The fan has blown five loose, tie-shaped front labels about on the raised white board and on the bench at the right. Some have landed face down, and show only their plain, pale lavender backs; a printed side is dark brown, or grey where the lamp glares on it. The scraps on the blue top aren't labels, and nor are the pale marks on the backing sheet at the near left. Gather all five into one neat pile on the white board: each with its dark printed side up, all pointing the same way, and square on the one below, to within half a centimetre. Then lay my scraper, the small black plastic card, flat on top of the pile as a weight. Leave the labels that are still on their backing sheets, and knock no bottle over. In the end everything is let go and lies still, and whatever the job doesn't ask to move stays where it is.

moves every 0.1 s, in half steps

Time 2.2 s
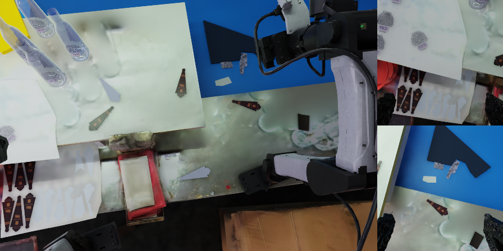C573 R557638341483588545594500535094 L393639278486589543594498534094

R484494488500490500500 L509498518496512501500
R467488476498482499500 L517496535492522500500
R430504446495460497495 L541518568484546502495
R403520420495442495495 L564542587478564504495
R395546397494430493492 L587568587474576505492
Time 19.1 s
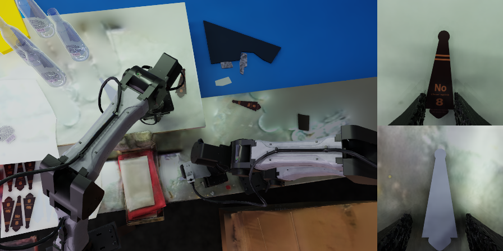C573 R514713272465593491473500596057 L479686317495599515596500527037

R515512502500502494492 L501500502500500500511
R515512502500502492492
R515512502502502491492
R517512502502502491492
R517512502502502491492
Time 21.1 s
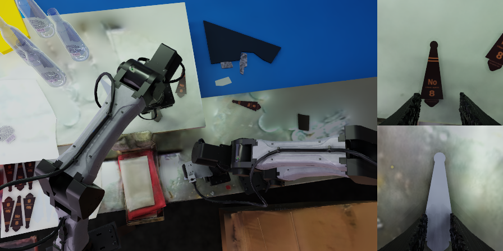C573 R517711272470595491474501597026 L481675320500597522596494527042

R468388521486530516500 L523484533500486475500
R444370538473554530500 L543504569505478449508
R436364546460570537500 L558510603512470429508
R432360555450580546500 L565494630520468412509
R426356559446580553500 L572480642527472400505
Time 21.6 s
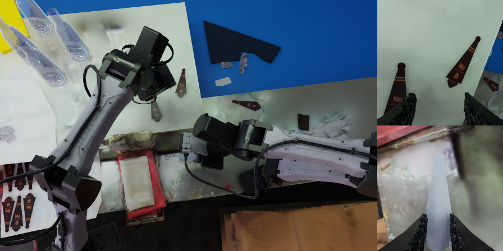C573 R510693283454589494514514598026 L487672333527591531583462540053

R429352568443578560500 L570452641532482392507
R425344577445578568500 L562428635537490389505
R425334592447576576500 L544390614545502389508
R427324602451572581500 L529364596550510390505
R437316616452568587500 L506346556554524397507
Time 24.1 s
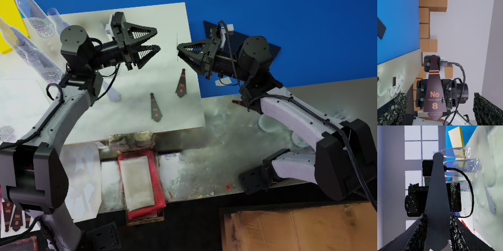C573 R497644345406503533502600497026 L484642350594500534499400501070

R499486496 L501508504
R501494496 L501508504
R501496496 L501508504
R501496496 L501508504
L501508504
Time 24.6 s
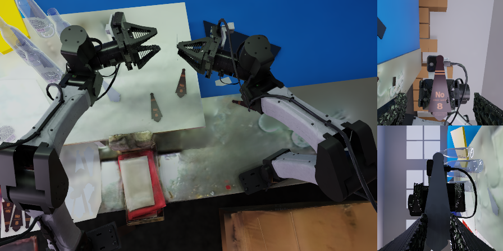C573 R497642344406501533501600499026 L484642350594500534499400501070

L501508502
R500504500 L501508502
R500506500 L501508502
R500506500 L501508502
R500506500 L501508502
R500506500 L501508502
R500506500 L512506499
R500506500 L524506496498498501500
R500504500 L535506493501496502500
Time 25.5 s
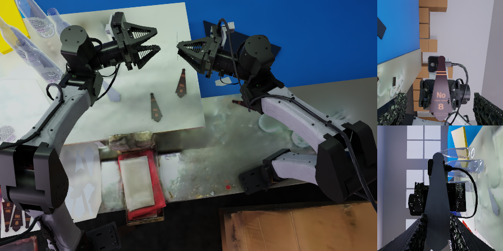C573 R497642344406501533501600499026 L484643350594500534499400501070

R500506500 L543506491501492502500
R500504500 L553502490502492501500
L554492492506492500500
L547480496510492499500
L539478498510490499500
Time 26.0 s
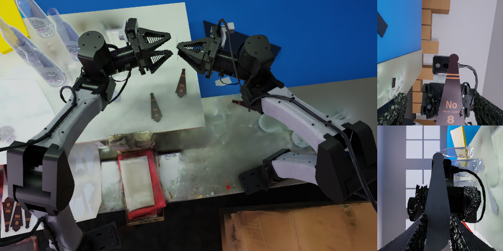C573 R497643344406502533501600499026 L493646349593501536500400504070

L529478501510490499500
L525480500510492499500
L516480498510494499500
L512480497510496499500
L510482497510498499500
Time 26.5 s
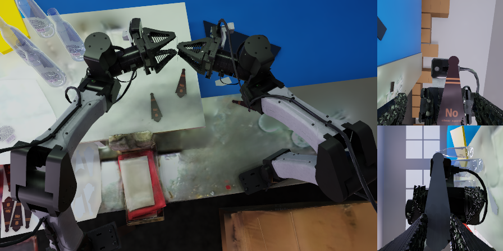C573 R497643344406502533501600499026 L495645349592501539500400504070

L509482496510498499500
L511482495508498500500
L509482496508498500500
L509484496508498500500
L507484494508500500500
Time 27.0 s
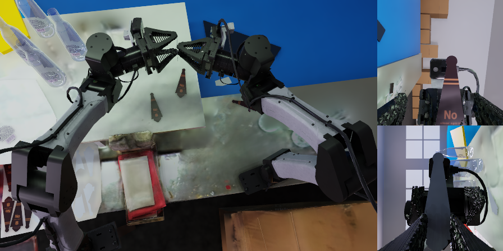C573 R497643344406502533501600499026 L496645349592500539500400502070

L501486496506500500500
L499488496
L499490496
L499490496
L499490496
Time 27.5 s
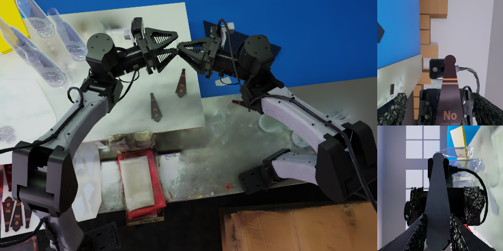C573 R497643344406502533501600499026 L497645349592500539500400500070

L499490496
L499490496
L499492498
L499494498
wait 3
L500502500498500501495
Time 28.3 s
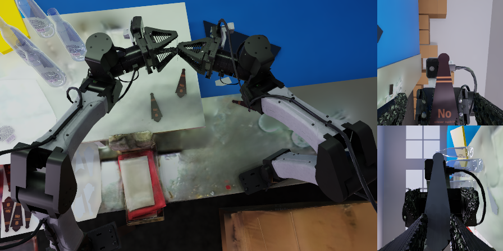C573 R497643344406502533501600499026 L497643349592500539500400499070

L500502500498500501495
L500502500498500501492
L500502500498500501492
L500500500500500500492
L500500500498500501492
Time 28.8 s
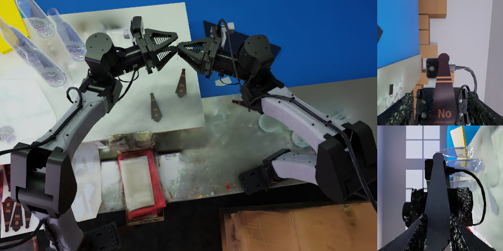C573 R497643344406502533501600499026 L497643349592500539500400499056

L500502500498500501492
L500502500498500501492
L500502500498500501492
L500502500498500501492
L500502500498500501492
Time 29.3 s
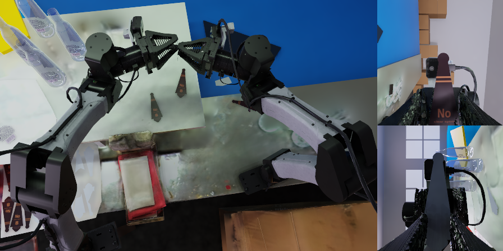C573 R497643344406502533501600499026 L497643348592500539500400499041

L500502500500500500492
L501502502500500500492
L501500502500500500492
L500500500500500500492
L500500500500500500492
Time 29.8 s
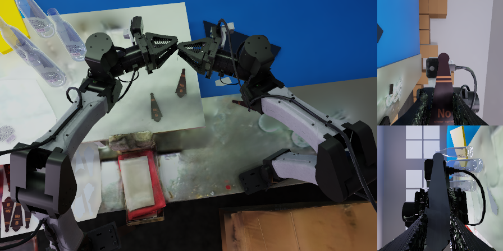C573 R497643344406502533502600498026 L497643348592500539500400500027

L501500502500500500492
L501502502500500500492
L501504502500500500492
L501504502500500500492
L501504502500500500495
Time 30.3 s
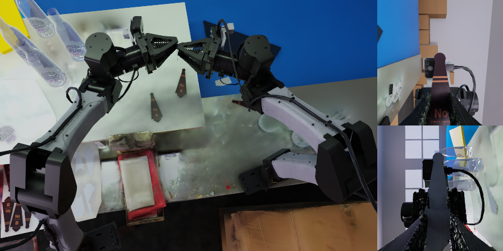C573 R497643344406502533502600498026 L497643348592500539500400499021

L501504502500500500495
L501504502500500500506
hold
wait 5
R500498500501502502522
R500498500501502502522
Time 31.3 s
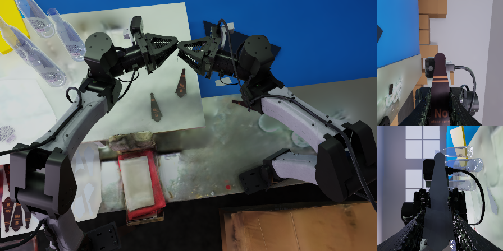C573 R497643344406502533501600499040 L497643348592500539500400499021

R500500500501500502514
R500504500
R500508500
R500510500
R513510501 L490502501
R523510500 L480502501
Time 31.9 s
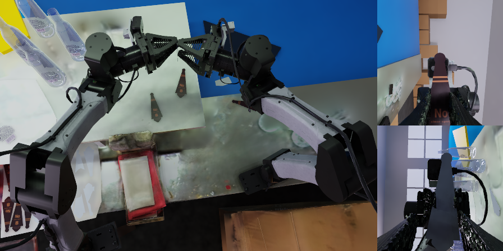C573 R497642344406500533500600500047 L497643348592500539500400499021

R532520520490506492500 L465506499494490510500
R539530539484514486500 L453512494490480517500
R528554567471522468500 L444534484481466538500
R512572592464530456500 L440544474475456556500
R504594600460534440500 L439562458474456575500
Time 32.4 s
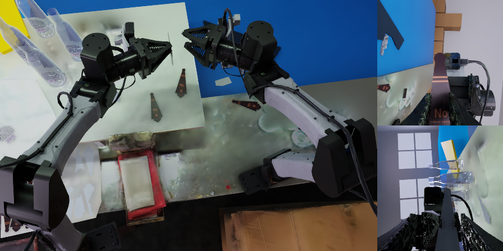C573 R501644355410513542510599490047 L491647347584517552516402507021

R509632597454540425500 L439592442469460589500
R520648567454534419500 L440620421466472600500
R523642540458528418500 L436634405461480605500
R529618515467518430500 L421618397462492609500
R532594502475512443500 L410594391467500610500
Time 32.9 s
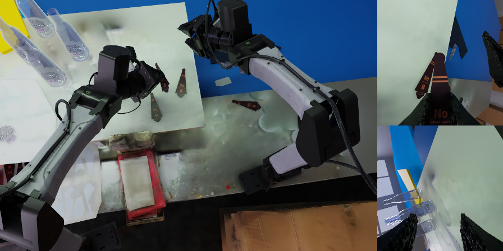C573 R500662368431553549541585467047 L484668335551567553564429528021

R529568492483508459500 L403562391470510607500
R523548492489504472500 L400544388472518607500
R514532492491502480500 L404530395474522598500
R509524494492500486500 L409524404474524590500
R507520496495500487500 L424518423478520572500
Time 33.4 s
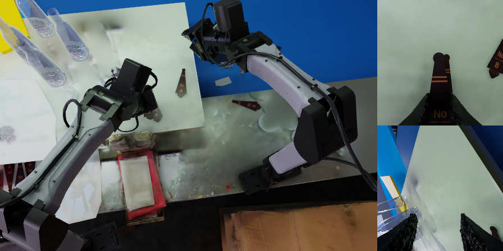C573 R503667368438562549549578461047 L472677319511592539595478524021

R505520495495498489500 L439516440480514557500
R503516495496498491500 L458520457485508539500
R503512497497498495500 L471526468488504526500
R501504498 L479530475490500517500
L483536474489498513500
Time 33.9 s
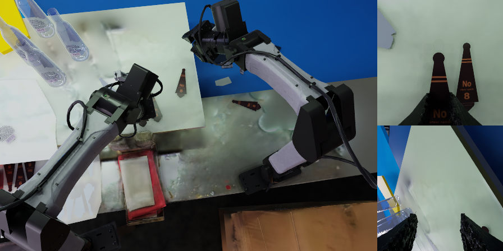C573 R504669367441566547553575460047 L469678315498593536598494519021

L485538473488498511500
L488534478490498511500
L490526484492498508500
L488522487494498508500
L488522487494498508500
L488522487494496508500
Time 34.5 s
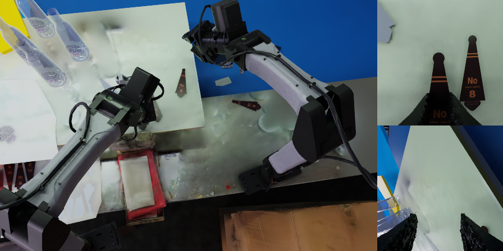C573 R504669367441566546553575460047 L469681314497594534598496519021

L488520487494496508500
L488520487494498508500
L489518488493498506500
L492514492495498503500
L494508493
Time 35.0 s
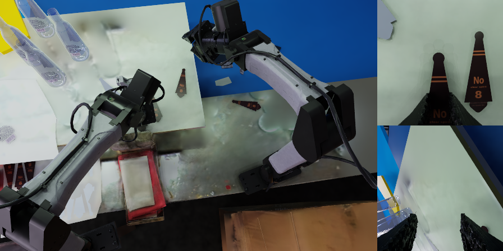C573 R504669367441566546553575460047 L468683313495594533598499519021

L495506495
L497502495
L497502497
L497502497
L497502497
L497500497
L510500508
L522500519
L537496532
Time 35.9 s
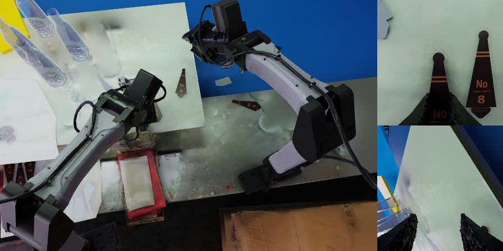C573 R504669367441566546553575460047 L469685314493595530598500520021

L547484539
L549476539504502499500
L546476535
L534480526
L523482517502502499500
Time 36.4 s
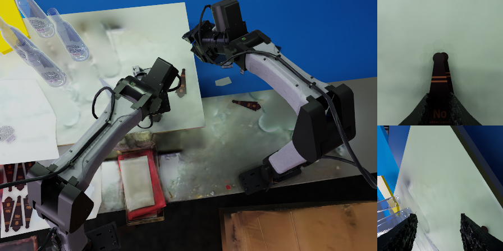C573 R504669367441566546553575460047 L477685321494595531598500519021

L512490507
L507494504
L507498504
L507504504
L507506504
L507510502
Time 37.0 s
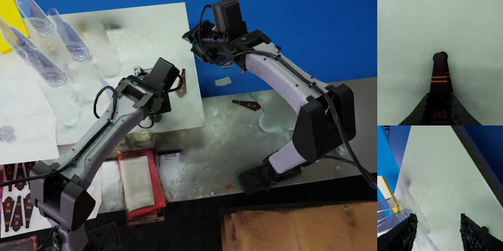C573 R504669367441566547553575460047 L477685321494595530598501519021

L507506504
L508502506
L510498508
L511498510
L511498510
L511498510
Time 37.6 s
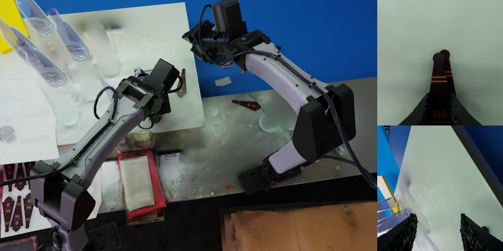C573 R504669367441566547553575461047 L477686320493595530598501519021

L508498508
L508498506
L503498505
L501498504
hold
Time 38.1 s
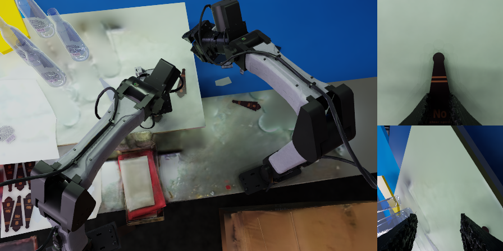C573 R504669367441566547553575461047 L478686321494595532598500519021

hold
hold
L500500500500500500518
L500500500500500500518
L500500500500500500511
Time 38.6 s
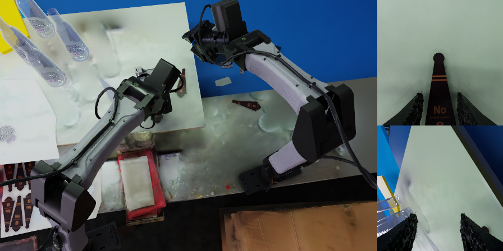C573 R504669367441566547553575461047 L478686321494595532598500519037

hold
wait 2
R494496493496498493500 L500488500
R489490488494496485500 L500476500
R475504461485488465500 L500454500
R470536433477480442500 L500432500
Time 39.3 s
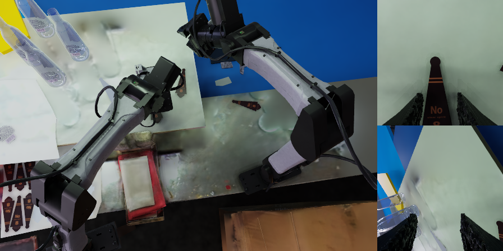C573 R498662367441567546556574464047 L479683323496594534598498519038

R481574404469472419506 L473424499497492503500
R503594385465466406506 L443428494493484504500
R531596380467464399506 L394444491489468505500
R551586377471460396500 L353454491489454505500
R563578386476460401500 L325456486489442505500
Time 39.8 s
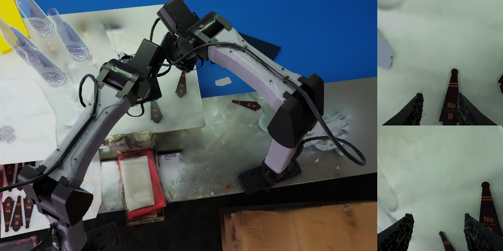C573 R489670349468591527588539474055 L468673326491594532595499532038

R570568397480460406500 L321444479494440502500
R572564421482470424500 L327432463498440501500
R570558442486476438500 L332424451502440499500
R563544463488486456500 L346430439502442499500
R553534474491490465500 L361446433500446500500
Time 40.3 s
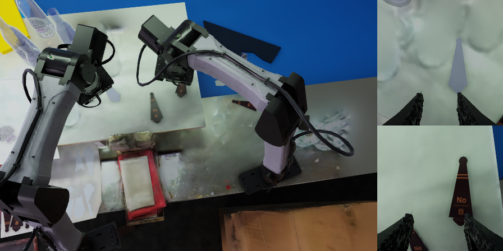C573 R493676340490597520598512487055 L436667325480594526576499565038

R548530477490494470500 L396460436498458501500
R543530476490494471500 L423468444498468501500
R543530476489494474500 L455470454498480501500
R541530477489494474500 L473470460498488501500
R538528478490496476500 L482470463500492500500
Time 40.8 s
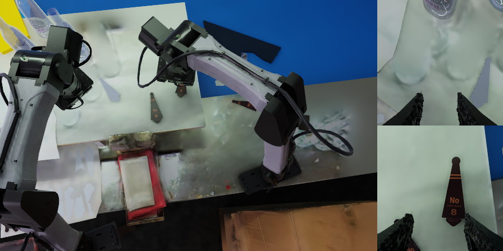C573 R495677339496598520599507489055 L426666322476595522566500575038

R530524480491498482500 L483470465500494500500
R523516484493498487500 L483470467
R514506490496500493500 L484468469
R505500497 L486472471
L491482480
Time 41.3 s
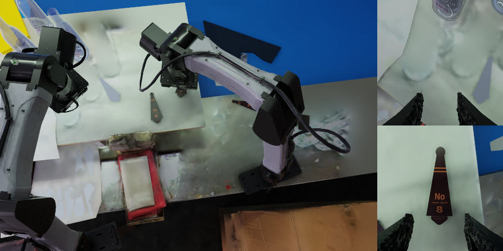C573 R499680337503599516599499490055 L424662318476594523564498576038

L495498489
R496498501 L499508496
R496498501 L501508502
R496498501 L501506504
R496498501 L499504504
R497498503 L501504504
L501504504
R497498503 L501504504
R497498503 L501504504
R497496503 L501504504
R497496503 L501504504
R491504506503502505500 L501504504
R487510512504502509500 L501504504
R488522509504504507500 L501504504
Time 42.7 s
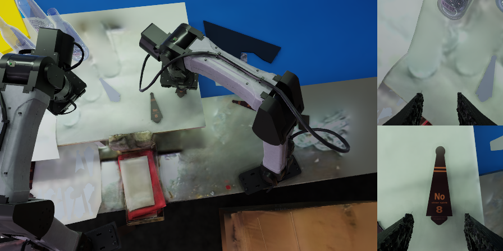C573 R498680337503599516599499490055 L424661317475594521564499577038

R493532506503504505500 L501504504
R499536502501504502500 L501504504
R501532502 L501502504
R499522502
R499520502
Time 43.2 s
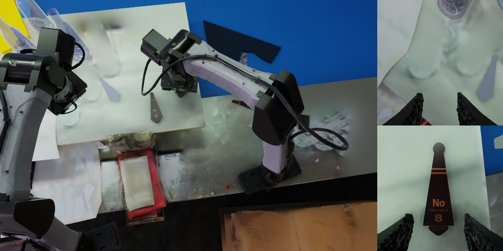C573 R499686337504599516599498489055 L424662317475595521564500577038

R495514505
R495510505
R495510505
R495514505
R497516503
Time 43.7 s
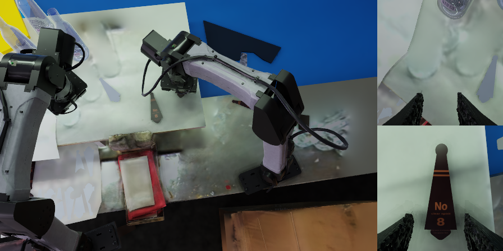C573 R498687337503599516599499489055 L424662317475595521564500577038

R495518503
R500524500
R502526499500502500500
R504522499
R502518499
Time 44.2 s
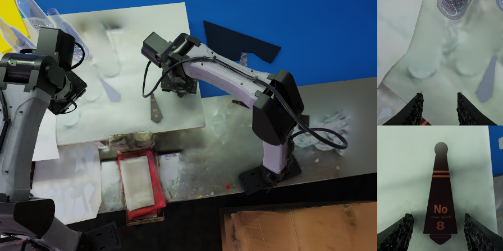C573 R498688337503599516599499489055 L424662317475595521564500577038

R502516499
R502518499
R504518499
R504518499
R503518497
R503518497
R503518497
R503516497
R503516497
R503516497
R503518497
R503516497498502501495
R503516497498502501495
R505516497498502501492
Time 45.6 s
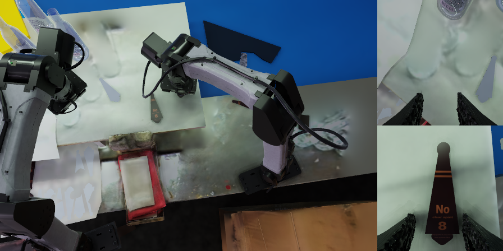C573 R498688337502599517599500489050 L424662317475595521564500577038

R506516498498502499492
R507516496498502499492
R505516497498502499492
R505516497496502499492
R505516495496502499492
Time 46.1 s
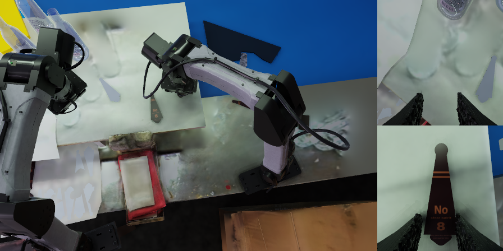C573 R498688337502598518599500488036 L424662317475595521564500577038

R503516495496500499492
R502516493496500499492
R502516493494500500492
R500516494494500500492
R500516494493500498492
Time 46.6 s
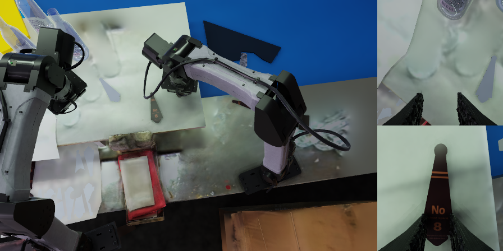C573 R499688337502598519599500488026 L424662317475595521564500577038

R500516492493500498492
R500516494494500500495
R498516494494500500495
R498500494494500500506
R500486494494500500500
